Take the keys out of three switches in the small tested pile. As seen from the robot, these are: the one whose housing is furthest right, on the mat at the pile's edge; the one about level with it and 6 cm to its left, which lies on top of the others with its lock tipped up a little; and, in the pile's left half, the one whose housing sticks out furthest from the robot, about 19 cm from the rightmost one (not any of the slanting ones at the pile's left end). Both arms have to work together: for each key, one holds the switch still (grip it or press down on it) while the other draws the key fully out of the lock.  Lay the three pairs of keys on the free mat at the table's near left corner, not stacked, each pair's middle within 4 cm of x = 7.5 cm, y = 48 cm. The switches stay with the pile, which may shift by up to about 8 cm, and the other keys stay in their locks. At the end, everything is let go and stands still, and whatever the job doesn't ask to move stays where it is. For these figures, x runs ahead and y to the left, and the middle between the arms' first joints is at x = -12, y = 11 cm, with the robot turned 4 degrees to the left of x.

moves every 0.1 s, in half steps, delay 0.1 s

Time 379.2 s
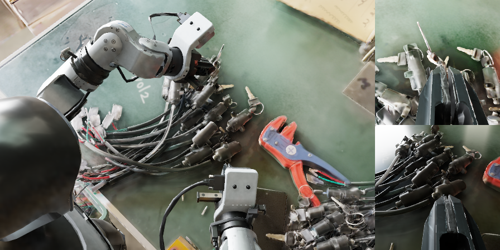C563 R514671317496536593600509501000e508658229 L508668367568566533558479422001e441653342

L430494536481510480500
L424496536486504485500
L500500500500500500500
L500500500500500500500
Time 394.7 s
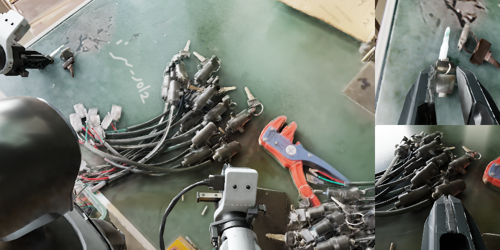C563 R514671317496536593600509501000e508658229 L422685382554569547577482438020e386648318

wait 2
L502500496
L506500492
L506500492
L506500495
L506500495500500497514
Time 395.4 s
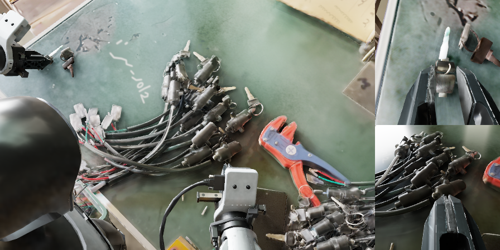C563 R514671317496536593600509501000e508658229 L421685382553570548577484439020e386648318

L506502495499500496509
L506500495499500496507
L508496500
L508496500
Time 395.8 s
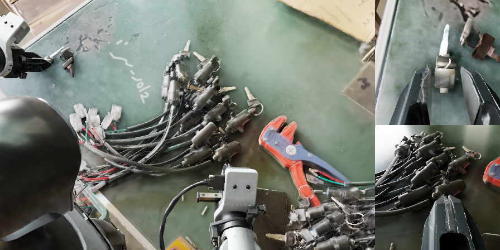C563 R514671317496536593600509501000e508658229 L421685381552571548578483440029e386648317

L506496500
L500480497
L497464494503500497500
L507434499513498490500
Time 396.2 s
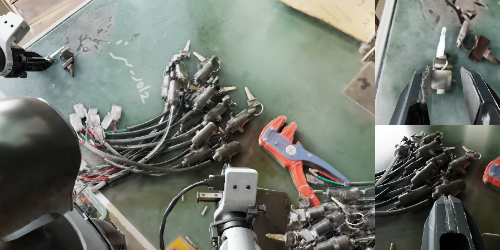C563 R514671317496536593600509501000e508658229 L421684381553570548578482440029e386648317

L522410506523498484500
L548424510523498484500
L566448509519498488500
L569472504513500490500
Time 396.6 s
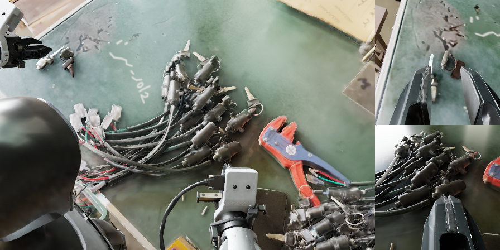C563 R514671317496536593600509501000e508658229 L426671382558559556577483439029e386649317

L572492498506502495500
L577502497503504497500
L574506497
L574512494500504503500
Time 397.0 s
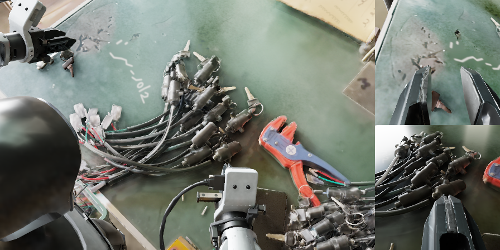C563 R514671317496536593600509501000e508658229 L438668384561553559576483437029e390653321

L579514494498504504500
L574514494498504504500
L574516494497504508506
L577518494495502510506
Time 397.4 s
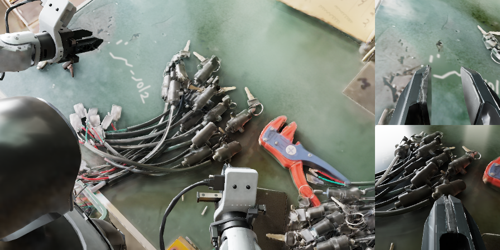C563 R514671317496536593600509501000e508658229 L452668384562552559575485435030e398656327

L571516494495504510500
L569522495494502511505
L575520495494502514500
L568518494494504511500
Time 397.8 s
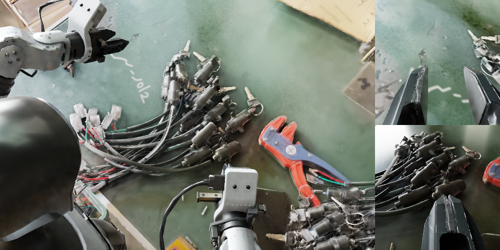C563 R514671317496536593600509501000e508658229 L465668384560554559575487435036e407657334

L567522492492504515500
L571520497492502515500
L572514495494504514500
L571518497494502517507
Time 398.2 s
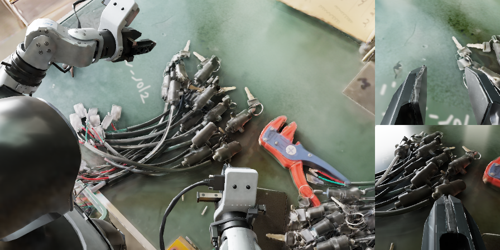C563 R514671317496536593600509501000e508658229 L478669384558560556575489434038e419657339

L574518497495502518507
L571514499497502517505
L568516505498500518500
L569512504498500518500
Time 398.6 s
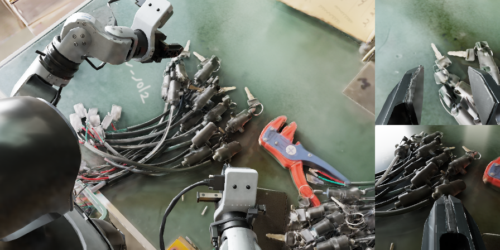C563 R514671317496536593600509501000e508658229 L490671383555565552574491434044e430655342

L558508503500500514500
L548506504500500514500
L544502506502500511500
L547498503502502511500
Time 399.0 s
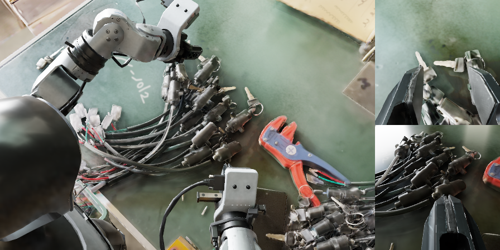C563 R514671317496536593600509501000e508658229 L500674383548572550576495435044e441650343

L531496504504502507500
L525494504504502507500
L525490504505502506500
L530486502505502506500
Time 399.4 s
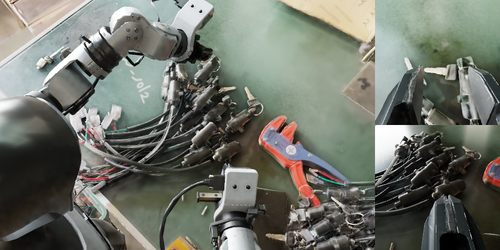C563 R514671317496536593600509501000e508658229 L505676384545575549576497435044e447646343

L525486504507502504500
L521486502506502503500
L521486502506504503500
L524484502506504503500
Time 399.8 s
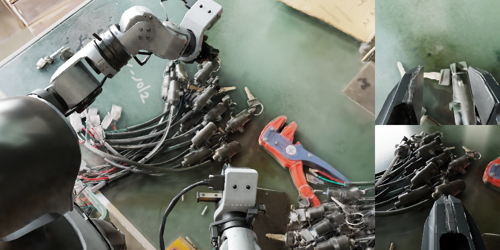C563 R514671317496536593600509501000e508658229 L507676384543576548576498435044e451643342

L523484504508504503500
L517484503508502503500
L511482503510502502500
L511478503508504500500
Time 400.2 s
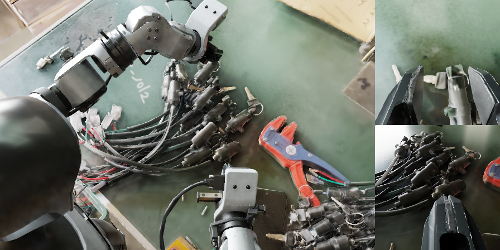C563 R514671317496536593600509501000e508658229 L509677384542577547576498435044e453641341

L511476503510504499500
L511478503508504500500
L510476505508502500500
L507484502506502500500
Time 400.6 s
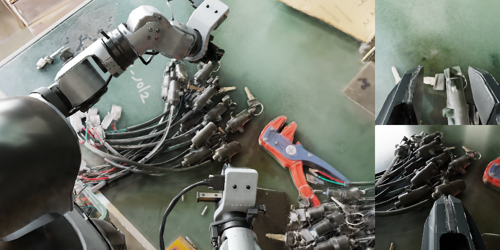C563 R514671317496536593600509501000e508658229 L510676384543577548576499435044e453641341

L504492499
L504494499
hold
hold
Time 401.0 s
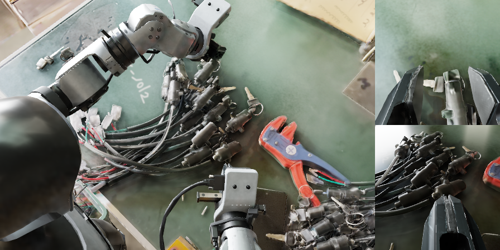C563 R514671317496536593600509501000e508658229 L510674384543576549575500434044e454640341

hold
hold
hold
L506508500500498500490
L510516502500496500490
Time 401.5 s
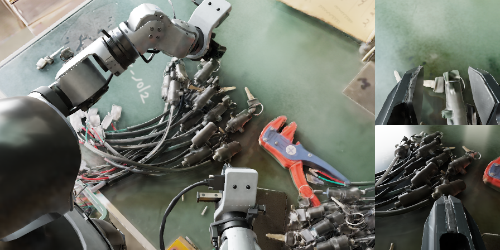C563 R514671317496536593600509501000e508658229 L511674384543576550575501434043e454640341

L513526502500490500493
L510530505501486501500
L504532502501482501500
L496532501503480500500
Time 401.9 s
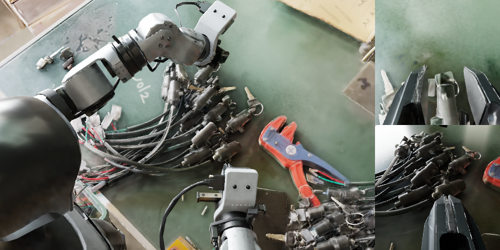C563 R514671317496536593600509501000e508658229 L513678383541576550577500437035e457640339

L494526500501484499500
L496522498500486497500
L500512497500490497500
L500512497499492499500
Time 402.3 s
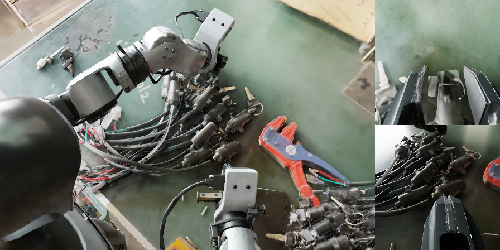C563 R514671317496536593600509501000e508658229 L512683383534576556584503445035e458644337

L500506497
L499506499
L500500500499500499465
L501502499499500499465
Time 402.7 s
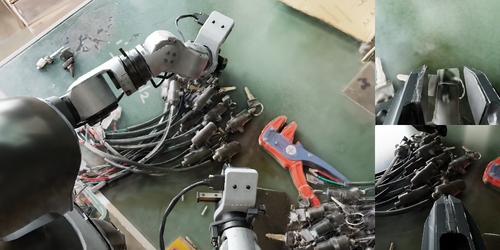C563 R514671317496536593600509501000e508658229 L512684383533576557585503447029e458645337

L500502500499500499479
L500502500499500499479
L500502500499500499479
L495502494
L490500490
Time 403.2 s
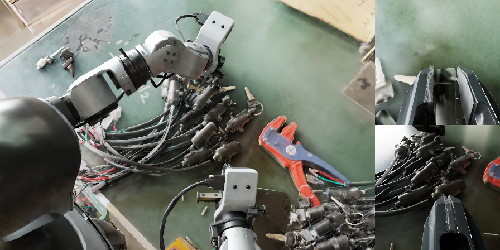C563 R514671317496536593600509501000e508658229 L512684383533575557585502447022e457645337

L484500480
L478500474
R495496510497496494500 L477498470
R491492517498494489500 L477498467
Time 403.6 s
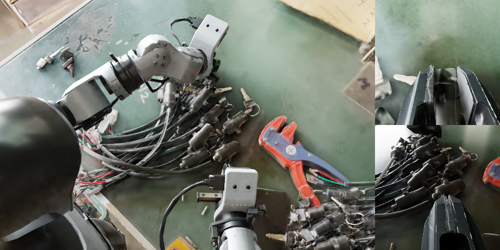C563 R514670317496536593600509501000e509658230 L509684381533575557585502448022e454650337

R484490526495488480500 L477498464
R478492532492486474500 L476498465
R475492540491482467500 L477498467
R472496543490480463500 L481498468
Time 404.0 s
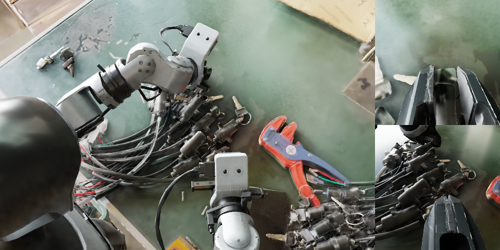C563 R512668321494538592600499507000e512657234 L505684376533575557585502448022e450656336

R469500543490480463500 L487498471
R469504543490480463500 L491498478
R469506543488482461500 L495500486499502499514
R473508544488482461500 L499500490499502499508
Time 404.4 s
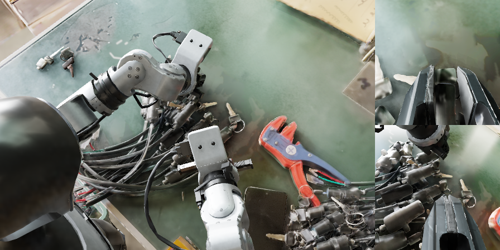C563 R506665330491544590594475522000e518654247 L502684372533575557585502448022e448660334

R476514542488482461500 L502502493491502503506
R479516542488482461500 L502504496484500509500
R476518545490482460500 L500506497477500513500
R479518547491482459500 L499508496474500516500
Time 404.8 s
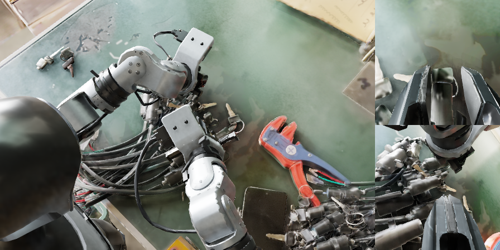C563 R500666338490550586583457535000e520650259 L502683372532578554585502447030e449658335

R483520546491484462500 L496510496474500513500
R492520544493486466500 L497510494477500513500
R496516537495490474500 L497510494481502509500
R499510531498492477500 L499508496486502508500
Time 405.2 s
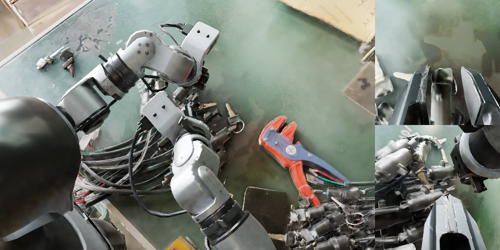C563 R496670345492556582568443546000e520646269 L502683372525587544585502448030e453652337

R501504527501494483500 L499506496489502505500
R502502526502494484500 L499504496493500504500
R504500524502496487500 L499504499494500503500
R501494521503496489500
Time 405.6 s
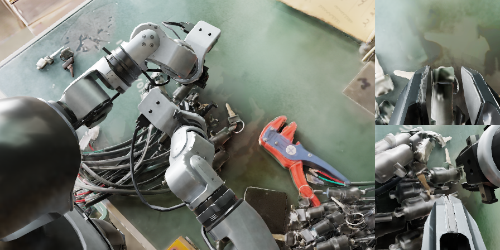C563 R495672349493559581561439550000e519644273 L501684371522590539585502448030e455648337

R502494520502498490500
R504494519502496490500
R504496521502496490500
R505492517503498492500
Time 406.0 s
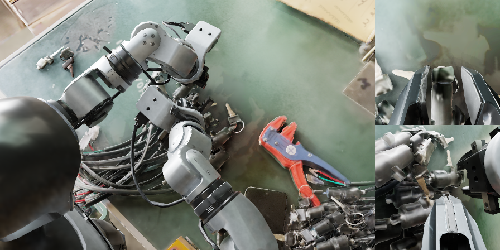C563 R495674351494560580557437552000e518643275 L502684371522590537585501448030e455648338

R504490513503500494500
R505486509504500496500
R504486510504500496500
R505486509504500496500
R505486509504502496500
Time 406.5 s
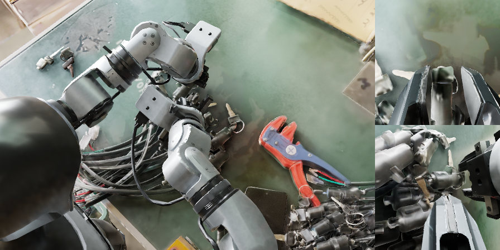C563 R495674352494561579556436553000e518643276 L502684371522590537585501447030e455648338

R504488507
R504492504
R501494504
R500496503
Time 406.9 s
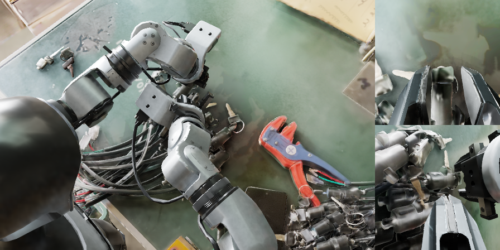C563 R495673352495560580555435552000e518642277 L502684371522590537585501447030e455648338

R501496501
hold
hold
hold
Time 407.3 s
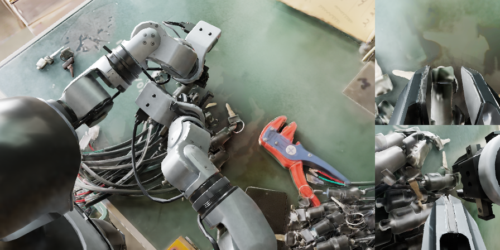C563 R495673353495559580555434552000e517642277 L502684371522590537585501447030e455648338

hold
R495506510 L499500501
R491510520500498500500 L497502503499498501500
R489516527 L496504504
R488522528500496500500 L493504504501498501500
R489524524 L496504504
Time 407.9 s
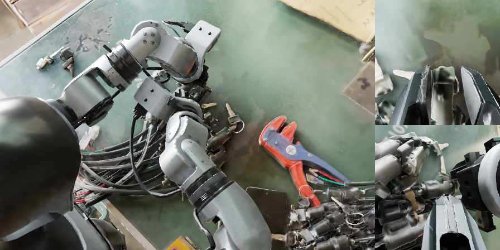C563 R494674356495559581555434551000e516643279 L501684371521591537585501448030e455647338

R492520521 L499502501
R495520510
R496522504
R496522498
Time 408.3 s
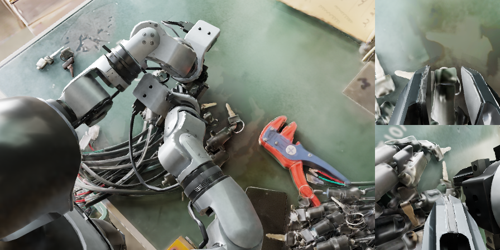C563 R493676360494558581555434551000e513644281 L501684372521590537585502448030e455648338

R497526497
R497526497
R494526497
R495524494 L500500500499498501471
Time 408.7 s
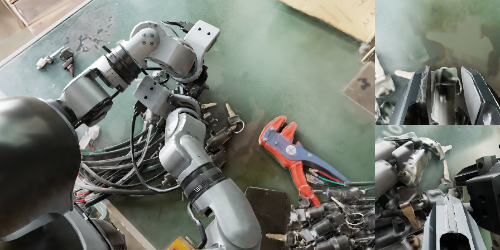C563 R493678360495557582555433550000e513645281 L501685372521590538585502448030e455648338

R495524491493498501500 L500500500499500501471
R496524490493498501500 L497500500499500501479
R496522490493498501500 L500500500500500500480
R495522489493498501500 L500500500500500500480
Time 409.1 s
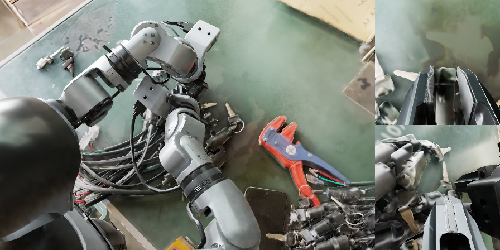C563 R493678361494556583554432549000e513645281 L501685372521590537586502448022e455648338

R496522487492498500500 L500500503
R498522489493500501500 L503500506
R498520489493500501500 L505500509
R496518490493500501500 L505500511503500500490
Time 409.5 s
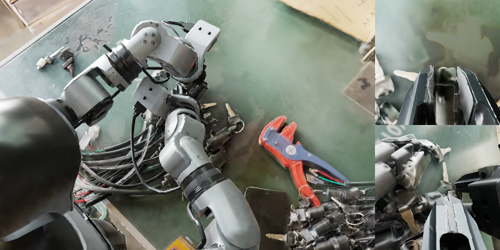C563 R493678361494555583553431549000e513646281 L501685372521591537585502448022e455647338

R496516490491500503500 L507500513
R496516490491500503500 L508500514503500497490
R495516491493500501500 L509498516510498493490
R495518491493498501500 L511494520519498488490
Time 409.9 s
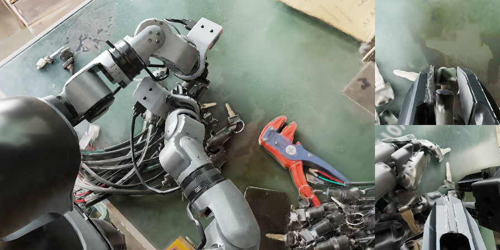C563 R493678361495555583553431549000e513646281 L502685374521590538585502448021e456645338

R496516490493498501500 L511482517522500488490
R496516490491498503500 L510474513516502491490
R497512491491500503500 L508460512513504490490
R497504491491500503500 L504456513512506492490
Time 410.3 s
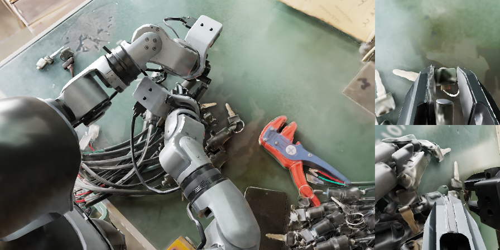C563 R493678361495555583553431549000e513646281 L504683376526585546585502448021e454648338

R497494491493500504500 L504450510512508492490
R496484493494500503500 L504452507507508490490
R501476483 L506454503505508490490
R505470473 L506460503503506492490
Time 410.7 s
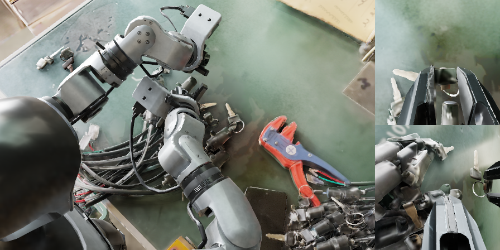C563 R493678360494558581553433552000e513645281 L504677378530581551583504445021e453647339

R506470478 L507474499502504493490
R500468489507498502500 L504486499
R500472494507498502500 L504492499
R503474494507500502500 L503496497
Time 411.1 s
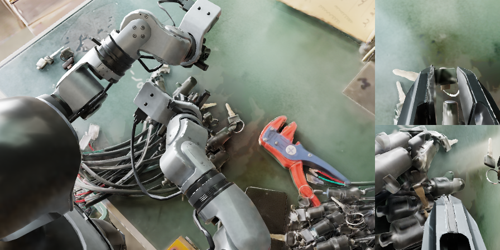C563 R494676354494561579554435554000e516644279 L504672379533578552582503443021e452646340

R500478500507500502500
R498480504507500502500 L503498497
R501480507507500502500
R501480507506500500500
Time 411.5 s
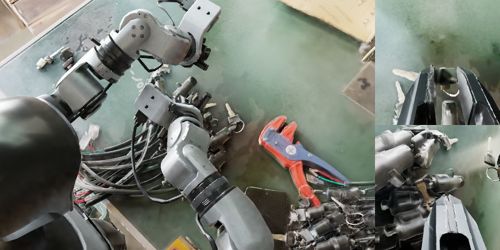C563 R494676353494561579554436554000e517643277 L504672379534578552582502443021e452646340

R500480508506500500500
R500480508507500499500
R498482507507500499500
R498486507
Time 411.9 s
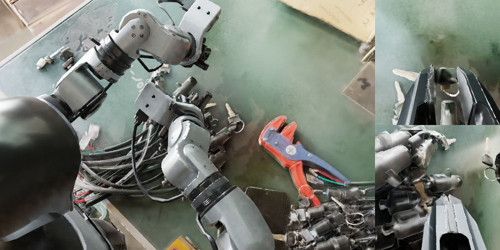C563 R494675353494561579554435554000e517643277 L504672379534578552582502443021e452646340

R501492504
R503496503
hold
hold
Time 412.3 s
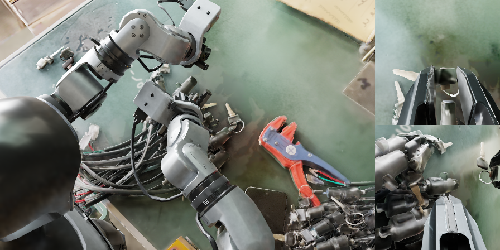C563 R494673354494559580554434553000e517643277 L504672379534578552582502443021e452646340

R503492494501502501500 L492498500501502499490
R506484486 L483498499503502497490
R508474473500502506500 L470496498504502493490
R511474462500502508500 L463492493507504490490
R514468454500502511514 L451488491510506485490
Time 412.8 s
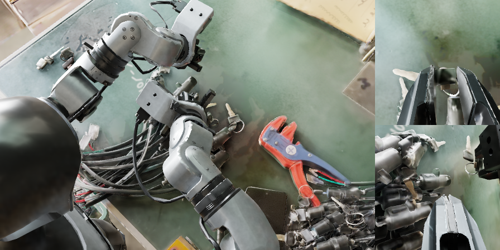C563 R496669352495558582555434551000e519642275 L500673378536577552582501443021e448650340

R517466448498504513508 L444484490513506482490
R519466447500504514514 L434480491513508479490
R519468447500502514509 L430478489513508479490e405530499
R511480465498500510507 L452480493509506486490e428512502
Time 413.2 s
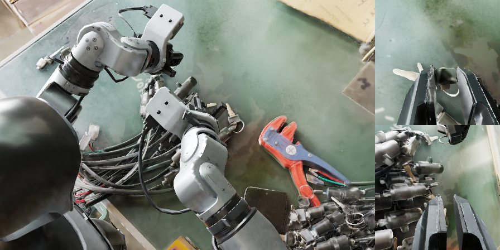C563 R501663343494557582561437548013e522640268 L489672377544571555580497440021e437658339

R505486473500500508512 L454482489508508485490
R505492473497500508511 L448490483505512485490
R511494473498502507507 L438492492506506489490
R508496479497500506513 L441484493507508490490
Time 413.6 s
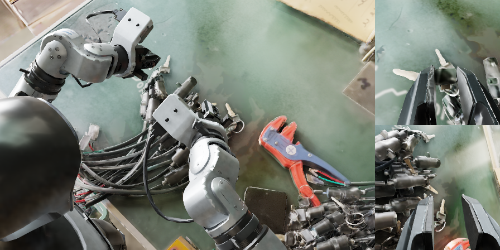C563 R503659339493556583564439547027e524639262 L479671375551565556577493437021e423661337

R503498483497500506512 L432488492505510490490e413490478
R502500487497500506506 L438492495504506493490e417484479
R499506490 L442486497506506495490
R499510493 L442488497503508494490
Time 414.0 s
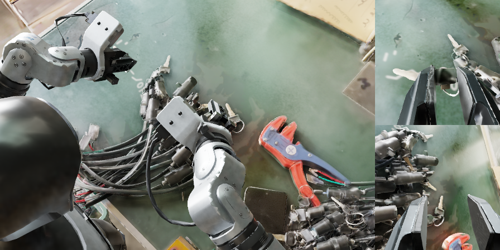C563 R504657337492555583565439546039e525638260 L469671373557563554573492432021e411660334

R500510494 L424492500503508503490
R499508496 L422492502503508506490e432466471
R499508496 L425494502500508511490e431454474
R499508496 L429494503498510513490
